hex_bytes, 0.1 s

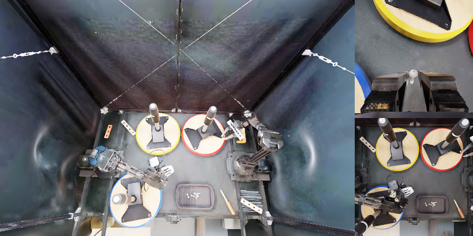R 343 1099 383, -83 36 -43, 43 -8 -90, 19. L -71 1129 182, -2 85 53, 89 -23 40, 11. Camera 1240, 2 90 43, 100 -2 0

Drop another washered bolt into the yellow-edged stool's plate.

800800800800800800B138697F380680281B801FFF
